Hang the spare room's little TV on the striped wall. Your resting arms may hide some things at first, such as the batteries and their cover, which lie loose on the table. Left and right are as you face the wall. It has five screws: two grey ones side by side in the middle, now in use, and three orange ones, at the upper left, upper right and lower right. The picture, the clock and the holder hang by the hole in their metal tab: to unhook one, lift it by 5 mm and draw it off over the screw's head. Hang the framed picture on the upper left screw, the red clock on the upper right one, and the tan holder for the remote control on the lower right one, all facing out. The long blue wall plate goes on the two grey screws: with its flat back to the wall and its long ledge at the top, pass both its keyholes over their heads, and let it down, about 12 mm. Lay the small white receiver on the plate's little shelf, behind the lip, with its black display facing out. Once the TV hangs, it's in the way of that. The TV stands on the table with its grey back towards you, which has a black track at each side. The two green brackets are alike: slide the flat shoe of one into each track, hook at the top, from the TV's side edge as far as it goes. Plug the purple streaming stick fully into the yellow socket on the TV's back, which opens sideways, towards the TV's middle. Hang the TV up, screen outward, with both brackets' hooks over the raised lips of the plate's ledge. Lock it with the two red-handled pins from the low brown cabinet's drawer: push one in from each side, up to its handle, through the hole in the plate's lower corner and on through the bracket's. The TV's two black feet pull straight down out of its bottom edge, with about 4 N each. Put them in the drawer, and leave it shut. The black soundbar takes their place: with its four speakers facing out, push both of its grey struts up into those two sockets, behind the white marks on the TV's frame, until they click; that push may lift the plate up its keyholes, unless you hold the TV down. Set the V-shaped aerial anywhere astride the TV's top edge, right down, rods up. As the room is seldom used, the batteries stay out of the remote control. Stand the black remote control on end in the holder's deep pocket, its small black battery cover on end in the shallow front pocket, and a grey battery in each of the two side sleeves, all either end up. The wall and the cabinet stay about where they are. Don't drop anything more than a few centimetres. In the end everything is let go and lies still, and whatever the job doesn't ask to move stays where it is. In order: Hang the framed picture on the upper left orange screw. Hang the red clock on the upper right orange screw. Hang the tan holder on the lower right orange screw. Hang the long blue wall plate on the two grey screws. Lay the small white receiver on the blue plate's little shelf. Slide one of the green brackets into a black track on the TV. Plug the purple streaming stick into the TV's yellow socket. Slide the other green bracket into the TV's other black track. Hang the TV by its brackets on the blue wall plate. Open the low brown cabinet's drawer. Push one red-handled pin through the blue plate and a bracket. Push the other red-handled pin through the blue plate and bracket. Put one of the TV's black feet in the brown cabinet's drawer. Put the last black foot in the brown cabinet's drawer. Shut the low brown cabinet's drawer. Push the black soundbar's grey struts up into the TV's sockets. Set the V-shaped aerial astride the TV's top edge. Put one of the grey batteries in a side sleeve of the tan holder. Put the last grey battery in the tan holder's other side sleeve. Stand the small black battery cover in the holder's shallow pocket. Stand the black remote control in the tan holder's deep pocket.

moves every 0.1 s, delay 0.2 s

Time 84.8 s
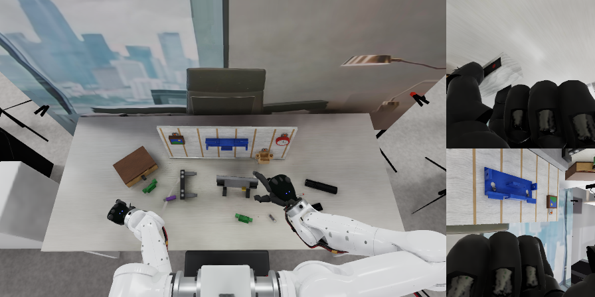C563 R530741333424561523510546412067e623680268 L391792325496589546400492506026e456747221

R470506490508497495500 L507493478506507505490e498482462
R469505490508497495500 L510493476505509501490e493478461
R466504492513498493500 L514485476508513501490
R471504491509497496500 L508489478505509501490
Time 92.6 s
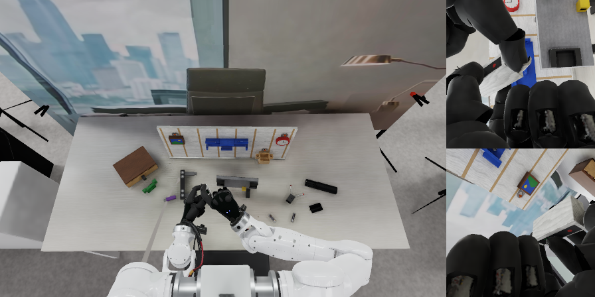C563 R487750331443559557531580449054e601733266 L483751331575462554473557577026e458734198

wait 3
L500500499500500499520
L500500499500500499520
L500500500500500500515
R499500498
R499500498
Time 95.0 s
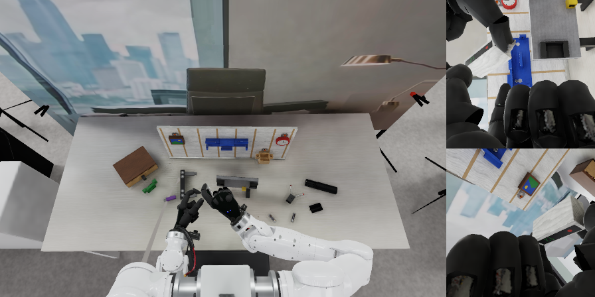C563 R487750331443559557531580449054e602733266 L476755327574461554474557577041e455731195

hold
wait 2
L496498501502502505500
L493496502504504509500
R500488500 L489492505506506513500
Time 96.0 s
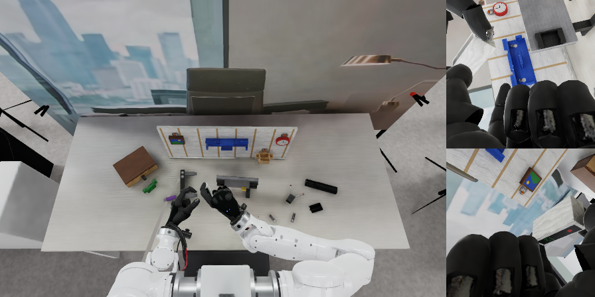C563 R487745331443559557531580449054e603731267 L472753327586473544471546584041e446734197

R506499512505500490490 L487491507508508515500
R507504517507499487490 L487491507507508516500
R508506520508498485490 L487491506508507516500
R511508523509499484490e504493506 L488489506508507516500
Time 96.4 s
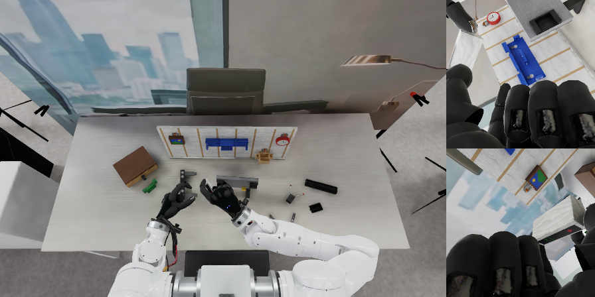C563 R488742334448562560541579454054e605728270 L467750330594489531473530592041e436737201

R511508523509499484490e503494505 L488490507508508516500
R511509523508500484490 L487490507508508516500
R510508523509499484490 L486491507508507516500
R510507523509499484490 L487491507508508516500
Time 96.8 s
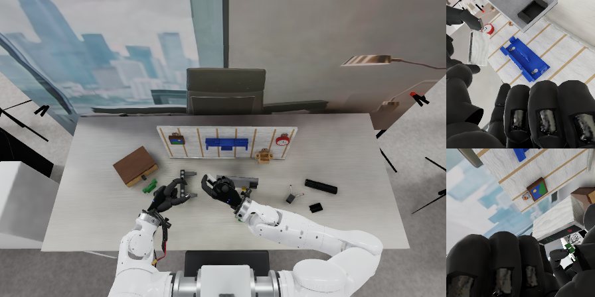C563 R490746341461564565560572465054e606725273 L462747332598508520479514597041e426738206

R510508522508499483490 L487491507508508516500
R510508522508499484490 L487491507508507516500
R510508522509499484490 L487491507508507515500
R509509522509498484490 L488492506507507515500
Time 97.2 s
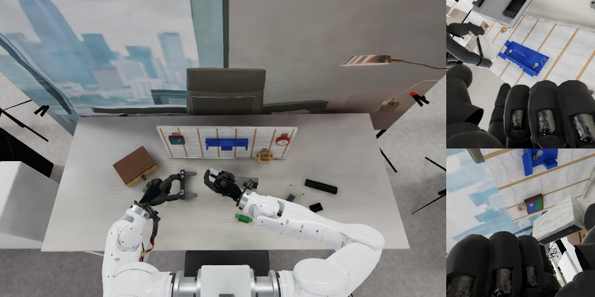C563 R494749349474564572576560475054e606722277 L457743334595528512488499599041e416737213

R508508522508498484490 L488492506507507515500
R508507522508499484490 L490492505506506512500
R508506521509498484490 L492494505505504509500
R508507521509498484490 L496497503502502505500
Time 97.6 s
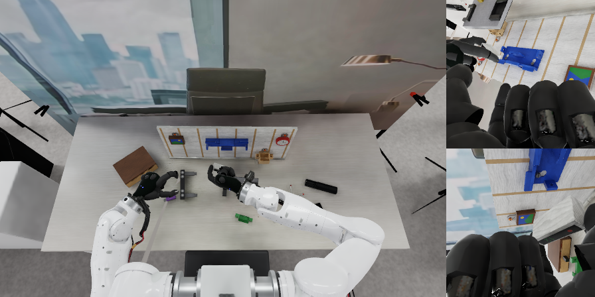C563 R497753357486559579589542484054e606719281 L452740336588546506500488599041e408735218

R508508522509499484490 L499499501
R507507521508498484490 L500500501
R507507519508498485490 L500500501
R505503513505499492490e497500504 L500500500
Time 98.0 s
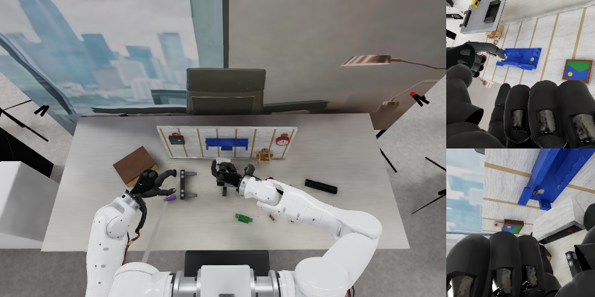C563 R500757366498550587598519492054e604717286 L451739337586552505503486599041e405734220

R504503511503500494490
R505504513504500493490
R503503511503500494490
R502502509501500497490
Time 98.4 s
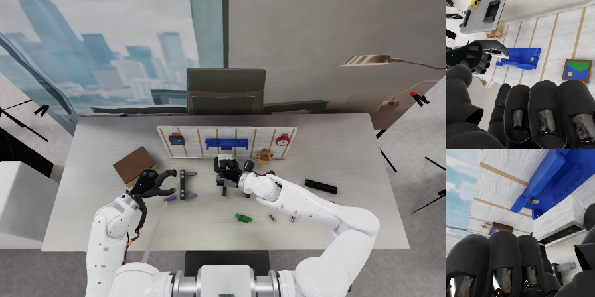C563 R502758371502544590600507494054e602716289 L451739337586552505503486599041e405734220

R501501509
R502501510501500499490
R502500509
R502500508501500499490
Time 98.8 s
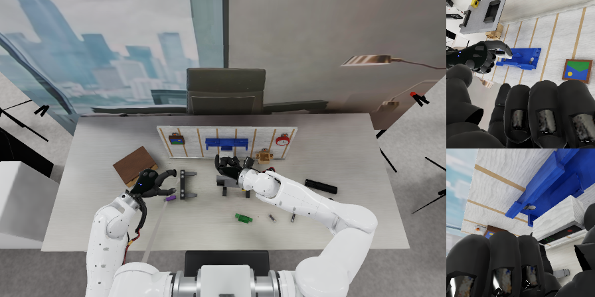C563 R502759374503543590600504495054e601716290 L451739337586552505503486599041e405734220

R502500508
R501500507
R501500504
R501500502
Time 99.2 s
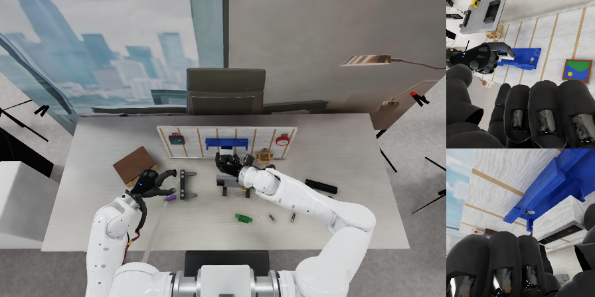C563 R502759377503542591600503495054e600715291 L451739337586552505503486599041e405734220

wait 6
R500500507502500499490
R501501513503500498490
R500501509
R500500508
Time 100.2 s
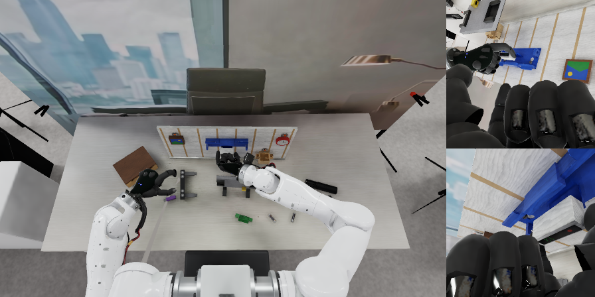C563 R503759379504540591600502495054e599716292 L451739337586552505503486599041e405734220

R499500508
R500499509
R500499507
R500498507
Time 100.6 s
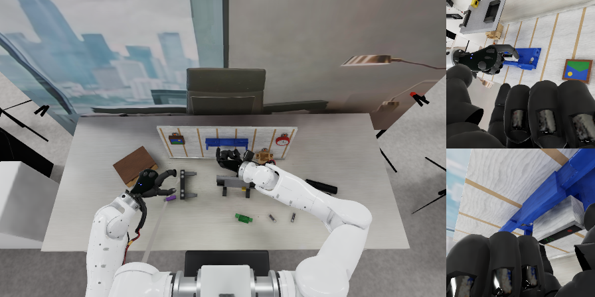C563 R503760382504540592600501495054e598715294 L451739337586552505503486599041e405734220

R500498507
R500498508
R500499508
R500499505
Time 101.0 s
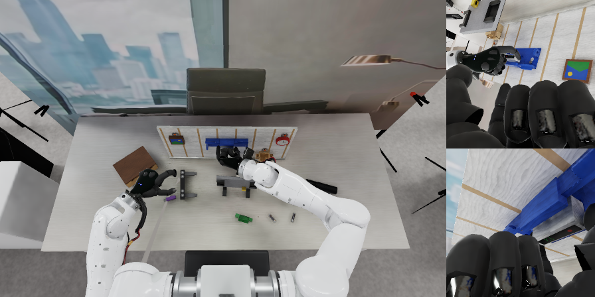C563 R503760385504540592600501495054e596715295 L451739337586552505503486599041e405734220

R500498502
R500498501
hold
hold
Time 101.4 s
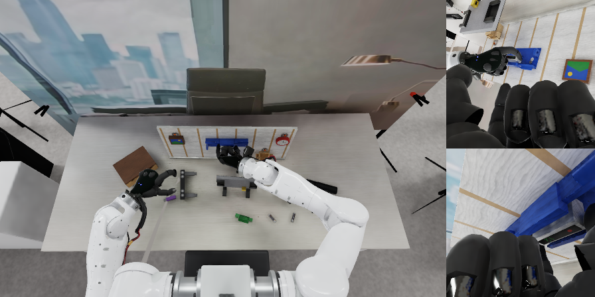C563 R503760387504540592600502495054e596715295 L451739337586552505503486599041e405734220

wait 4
R499502501
R499504503500499500490
R499506502
R500507501
R500506499
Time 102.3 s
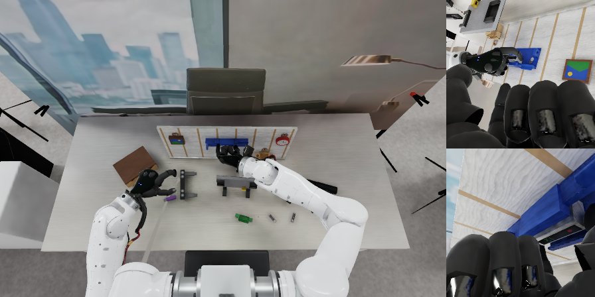C563 R503760387503540592600502496054e595715296 L451739337586552505503486599041e405734220

R500504499
R500503499
R500503499
R500503498
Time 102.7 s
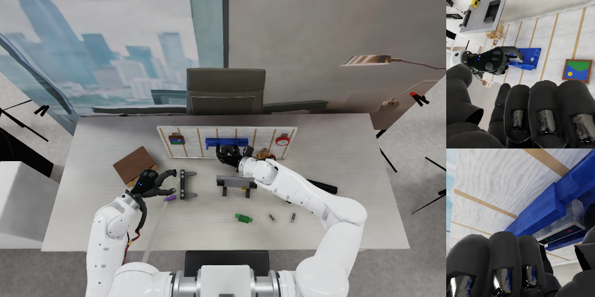C563 R503761388503539592600502496054e595716296 L451739337586552505503486599041e405734220

R500503499
R500502499
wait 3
R500500499500500500518
R500500499499500500518
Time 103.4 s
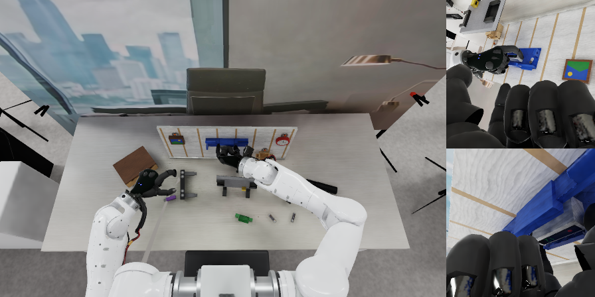C563 R503762387503539592600502496054e595716296 L451739337586552505503486599041e405734220

R500500500499500500515
hold
hold
hold
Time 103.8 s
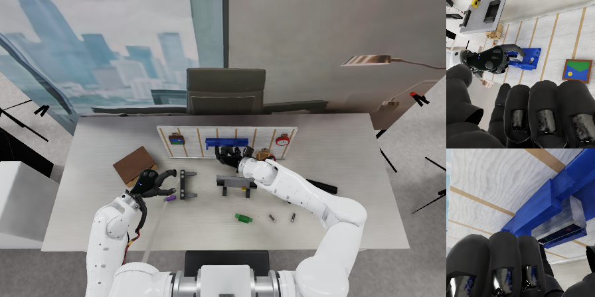C563 R503762387503540592600501496067e595716296 L451739337586552505503486599041e405734220

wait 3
R500497494
R500495489
R500496490
R501498491
R501498491
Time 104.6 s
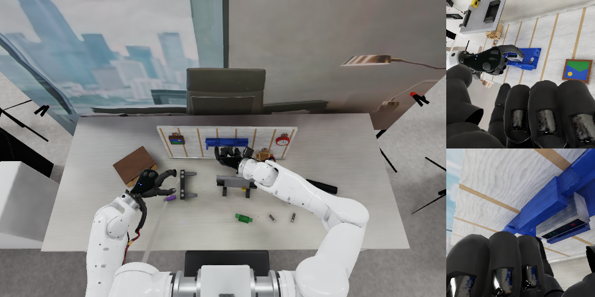C563 R503760385503540592600502496067e596715295 L451739337586552505503486599041e405734220

R500498491
R500498492
R500498493
R500498493
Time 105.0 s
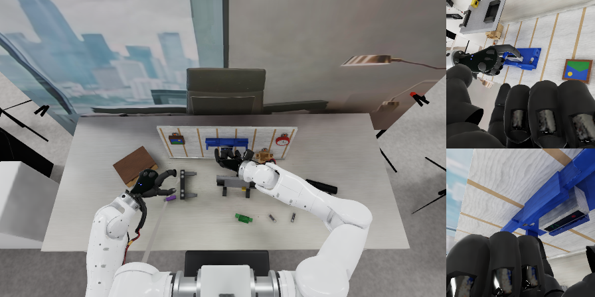C563 R503759382503540592600501496067e598715294 L451739337586552505503486599041e405734220

R500498493
R500499496
hold
hold
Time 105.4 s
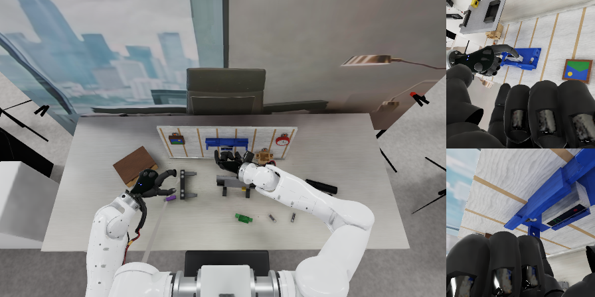C563 R503758380503540592600502496067e599715293 L451739337586552505503486599041e405734220

hold
R502495496498502503460
R503490492496505505460
R504483489495507508482
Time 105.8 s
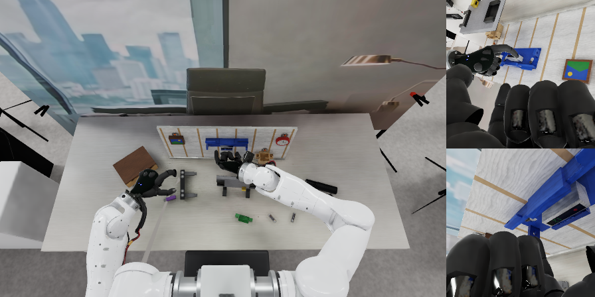C563 R503758379503541591600502495055e599715292 L451739337586552505503486599041e405734220

R503480486493508511500
R505480484492510512500
R505481483492510512500
R505484482492510512500
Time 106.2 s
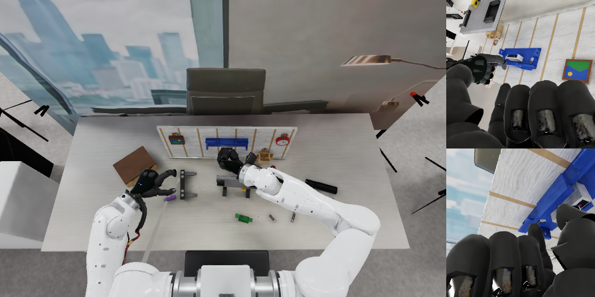C563 R504751375508550586597514483025e602715289 L451739337586552505503486599041e405734220

R505486483492510512500
R504489482491510512500
R504491482491510512500
R504493482492510512500
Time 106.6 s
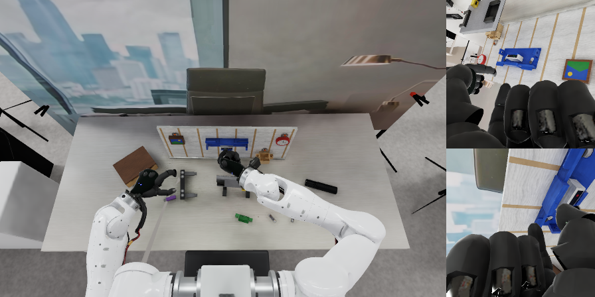C563 R507744368511564576588529463025e605717283 L451739337586552505503486599041e405734220

R505496482492510512500
R504500482492510512500
R504502482491510512500
R504505481491510513500
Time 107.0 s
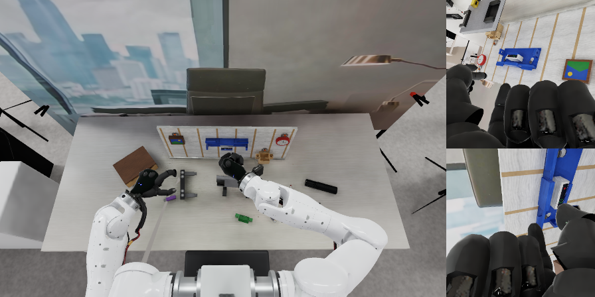C563 R509742361510574567575538446025e607720279 L451739337586552505503486599041e405734220

R505507481492510513500e499513483
R505511480491510512500e499514482
R504513480490511512500
R503513480491510513500
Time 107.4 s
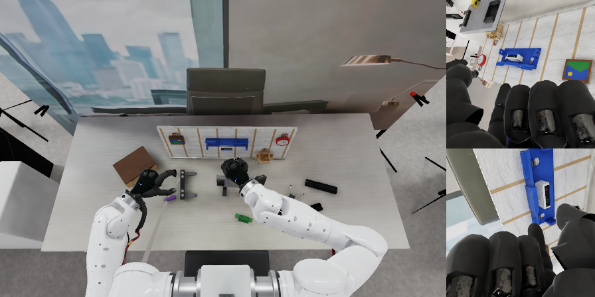C563 R511743355506582557561543433025e607723274 L451739337586552505503486599041e405734220

R503513480491510513500
R505515480490511512500
R504515480491510512500
R503518480491510513500
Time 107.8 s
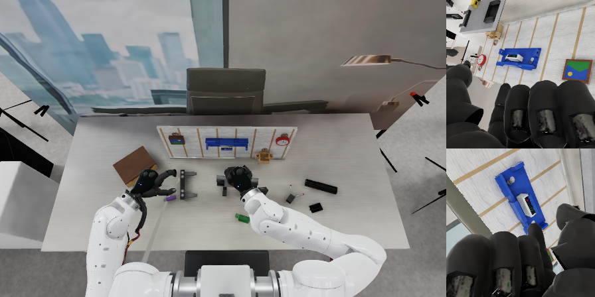C563 R514749347497590544538542417024e606727267 L451739337586552505503486599041e405734220

R504521480490510512500
R504524480490510512500
R504525480491511513500
R503529479491511512500
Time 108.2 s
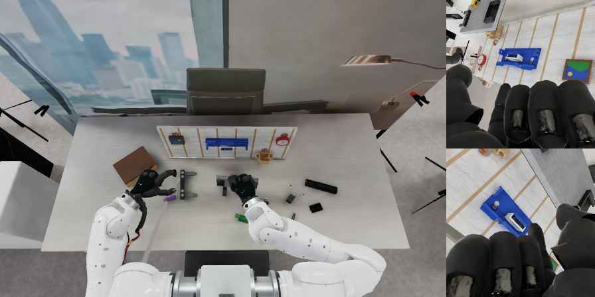C563 R515756340488593535521537409024e606730261 L451739337586552505503486599041e405734220

R504532479490510512500
R503534479490510512500
R505535481491510510500e494508474
R503526486494507507500
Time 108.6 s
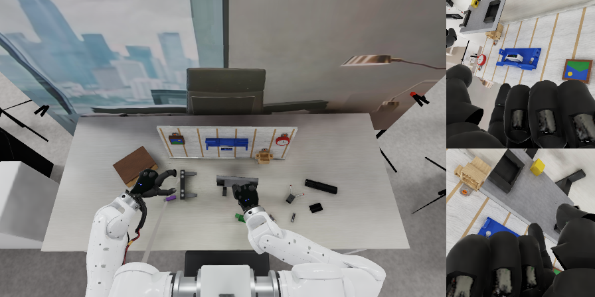C563 R517768331473593525498525403024e605733252 L451739337586552505503486599041e405734220

R503526486494507507500
R502530485494507508500
R503530486494507507500
R503528487494507506500e489507475
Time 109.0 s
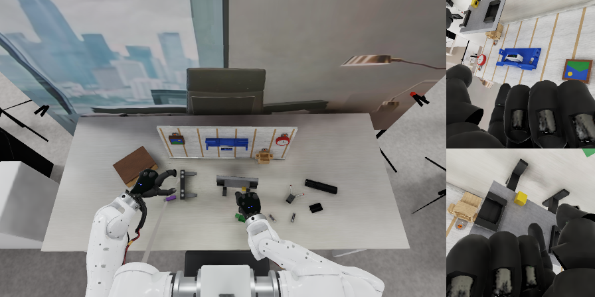C563 R518779326464591520485516402024e603735244 L451739337586552505503486599041e405734220

R502526489495506506500e487507474
R501525488495505506500
R502520490496504504500
R502513494497503502500
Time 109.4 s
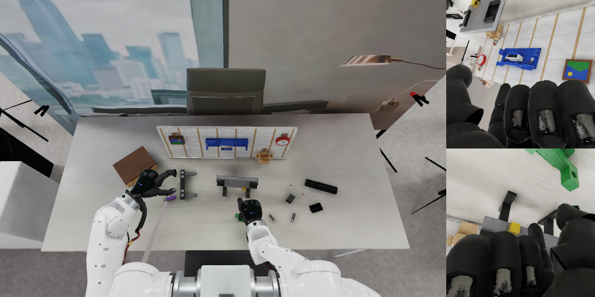C563 R519789322458589517476507403024e600737236 L451739337586552505503486599041e405734220

R501510496498502502500e492503486
R501509497499502503500e491503485
R501510495498503502500
R501509495498502501500
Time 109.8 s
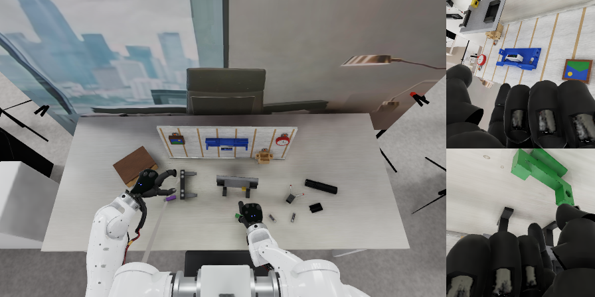C563 R519793320455588516473504404024e597738232 L451739337586552505503486599041e405734220

R501507496499502502500
R501508497499502502500
R501508497498502501500
R500505498e494502493
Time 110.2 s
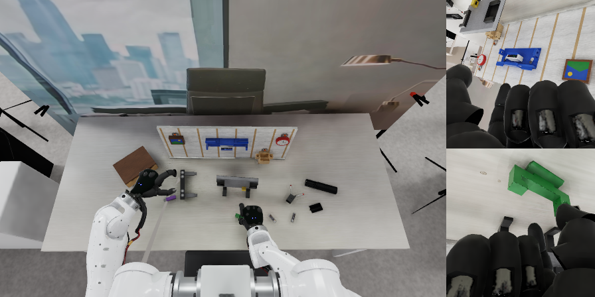C563 R519796318453587515471501404024e596738229 L451739337586552505503486599041e405734220

R500502499e496501493
R500502498
hold
hold
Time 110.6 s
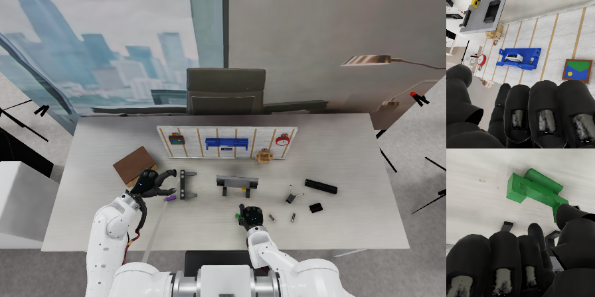C563 R519797318453587515470500405024e594739228 L451739337586552505503486599041e405734220

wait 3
R500505500500499500500
R500510500
R501511500
R500507501
R500505501
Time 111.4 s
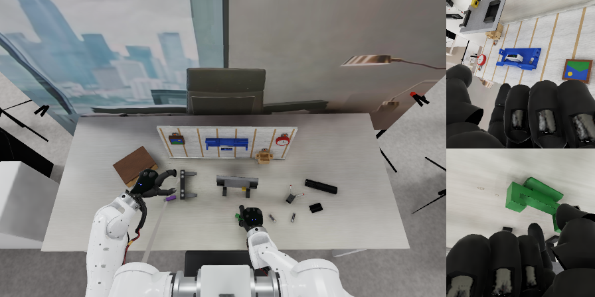C563 R519800317453587514471500404024e594739227 L451739337586552505503486599041e405734220

R500505501
R500506502
R500507502
R500505502
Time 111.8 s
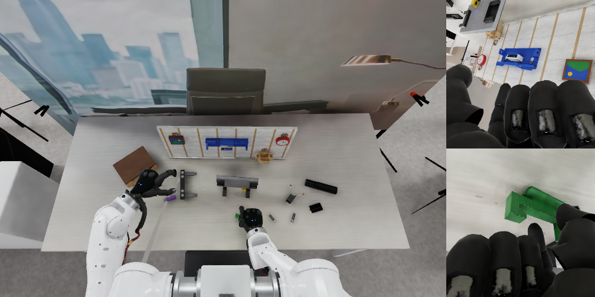C563 R519803317453587514471499404024e593740227 L451739337586552505503486599041e405734220

R500502501
hold
hold
hold
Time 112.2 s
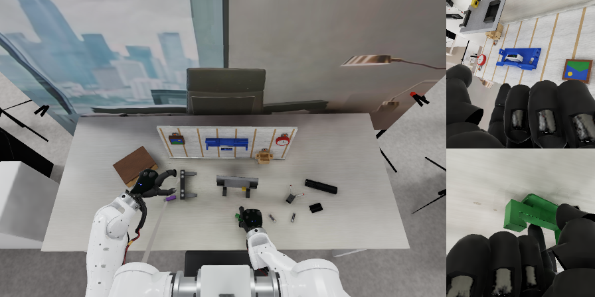C563 R519804317453587514470499404024e592740227 L451739337586552505503486599041e405734220

hold
R500500501501499501477
R500500501501499501477
R501501500500500500495
R501501499499500500495
R501501499499500500495
